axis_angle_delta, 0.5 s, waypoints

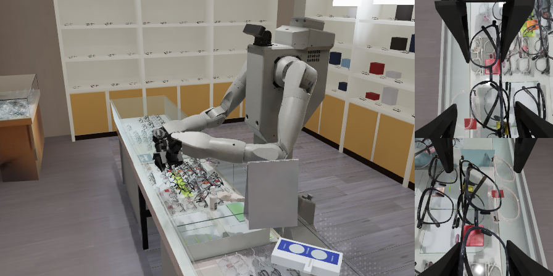R 611 -13 65, 0 80 -60, 100 1 2, 45. L 610 60 111, 1 -55 -84, -100 0 -1, 57. Camera 990 1709 877, -31 -89 -34, -94 33 0

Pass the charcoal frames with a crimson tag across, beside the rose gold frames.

right position: 1.0 -5.6 0.0; rotation: 0.41 0.05 -0.91 1.9; gripper: 4.1
left position: 0.2 0.8 0.4; rotation: 0.60 0.37 0.71 0.5; gripper: 5.7
